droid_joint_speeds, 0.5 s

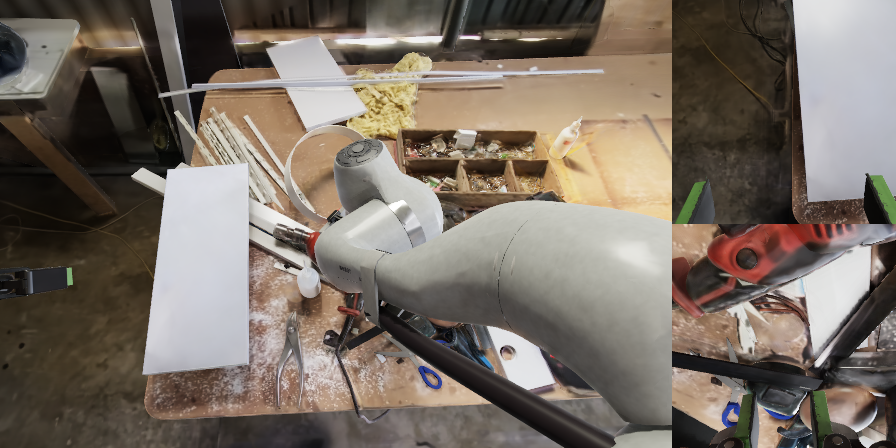R joints 15 5 8 -133 -8 123 -21, 415 -150 129, -19 -20 -96, 77 -64 -2, 34. L joints 6 -62 7 -160 1 125 9, 348 367 381, 46 0 -89, 2 -100 1, 88. Camera 132 -32 886, 48 -2 -88, -5 -100 0

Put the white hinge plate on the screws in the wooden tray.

[0.08, 0.05, 0.06, -0.04, -0.03, 0.05, 0.04, 0.61, 0.00, 0.00, 0.00, 0.00, 0.00, 0.00, 0.00, 0.00]
